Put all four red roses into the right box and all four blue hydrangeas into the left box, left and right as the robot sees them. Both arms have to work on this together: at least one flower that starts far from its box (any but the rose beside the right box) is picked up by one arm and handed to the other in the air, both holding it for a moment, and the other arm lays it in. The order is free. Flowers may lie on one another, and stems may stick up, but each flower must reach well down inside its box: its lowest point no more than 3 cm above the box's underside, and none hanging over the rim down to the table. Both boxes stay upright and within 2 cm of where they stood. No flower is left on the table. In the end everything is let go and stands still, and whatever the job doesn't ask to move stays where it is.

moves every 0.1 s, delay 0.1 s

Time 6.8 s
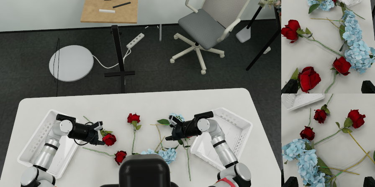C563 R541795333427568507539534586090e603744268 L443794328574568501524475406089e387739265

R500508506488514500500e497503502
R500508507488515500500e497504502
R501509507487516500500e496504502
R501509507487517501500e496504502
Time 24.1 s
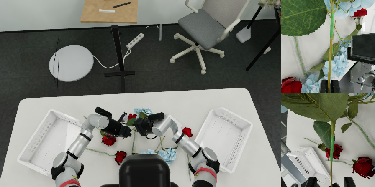C563 R491801343442579518553554434035e574754285 L483804332566574489571434477001e414751281

hold
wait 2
L495500501499498499500e497501498
L482500501496492497500e489503491
L464500501492485495500e477506480
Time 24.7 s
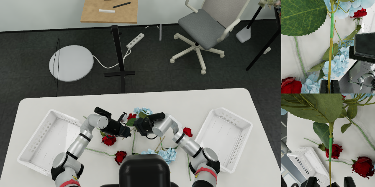C563 R492801343442579518553554434035e574754285 L481804332567573490571432479001e412751280

L445499500489479494500e468506471
L429497497488475493500e461504462
L416495494488472493500e458500455
L408491490489471495500e458494451
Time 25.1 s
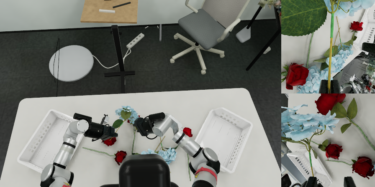C563 R492801343442579518552554434035e574754285 L458803331576565502564424511000e400753267

L407485486491473497500e461488450
L412480482493476499500e465483453
L423477481494480500500e471479459
L437477482496484501500e477479467
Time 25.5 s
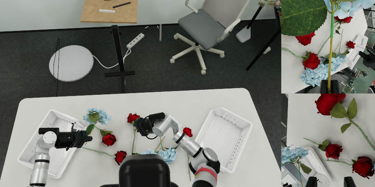C563 R492801343442579518552554434035e574754285 L419794323574562524548425545000e385747247

L454480486498489502500e484482475
L474487491499494501500e491488486
L490495496e496495495
L498499499
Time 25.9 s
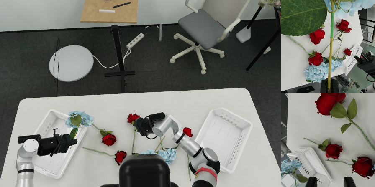C563 R492801343442579518552554434035e574754285 L407789318571564531544426551000e380742238

hold
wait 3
L477509500498490500500e498499492
L423529493495468501500e496496474
L375544474493451505500e495493459
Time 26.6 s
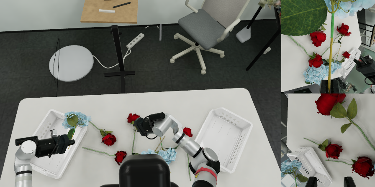C563 R492801343442579518552554434035e574754285 L398791319566564539537427557000e380741236

L387537463493459506500e497492464
L447517475496481503500e499496483
L489504494500496501500
hold
